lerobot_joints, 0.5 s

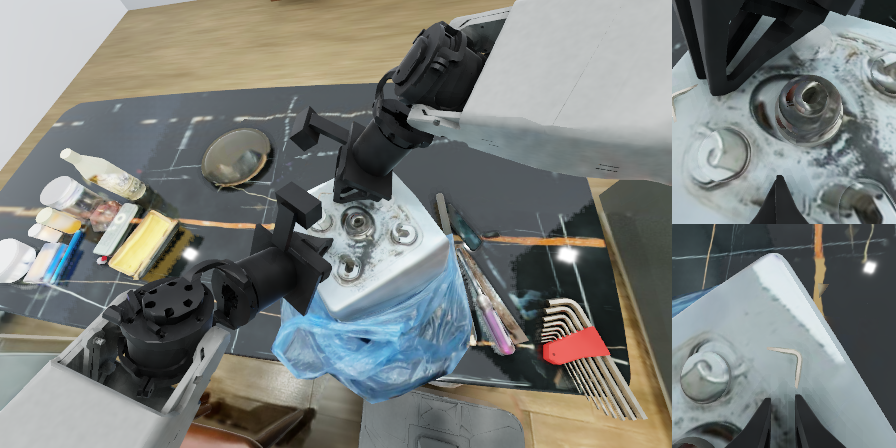R joints -50 -7 80 70 -23 -39 42, 499 267 209, -13 57 -81, 99 5 -12, 13. L joints -31 31 3 -117 13 34 23, 413 273 209, 64 -38 -67, -51 -86 -1, 0. Camera 290 176 556, 40 23 -89, 16 -97 -18
{"right_j1.pos": -49.7, "right_j2.pos": -7.3, "right_j3.pos": 80.1, "right_j4.pos": 69.9, "right_j5.pos": -22.9, "right_j6.pos": -38.7, "right_j7.pos": 42.4, "right_grip.pos": 15, "left_j1.pos": -30.8, "left_j2.pos": 31.3, "left_j3.pos": 3.2, "left_j4.pos": -116.9, "left_j5.pos": 12.9, "left_j6.pos": 33.8, "left_j7.pos": 22.6, "left_grip.pos": 0}

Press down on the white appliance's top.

{"right_j1.pos": -49.5, "right_j2.pos": -9.4, "right_j3.pos": 78.6, "right_j4.pos": 74.2, "right_j5.pos": -23.7, "right_j6.pos": -39.9, "right_j7.pos": 41.4, "right_grip.pos": 31, "left_j1.pos": -30.9, "left_j2.pos": 31.3, "left_j3.pos": 3.2, "left_j4.pos": -116.8, "left_j5.pos": 12.6, "left_j6.pos": 33.7, "left_j7.pos": 22.5, "left_grip.pos": 0}
